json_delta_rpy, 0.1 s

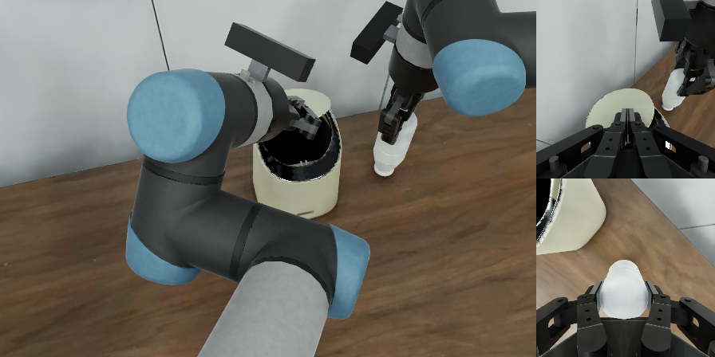R 613 -231 137, 0 1 -100, 67 -74 0, 46. L 616 -66 223, 48 -53 -70, -74 -67 0, 1. Camera 191 76 780, 50 -13 -86, -25 -97 0

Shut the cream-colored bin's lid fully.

{"right": {"position": {"x": -0.5, "y": 0.0, "z": -0.2}, "grip": 0.07}, "left": {"position": {"x": -1.4, "y": 0.0, "z": -2.9}, "grip": 0.00}}
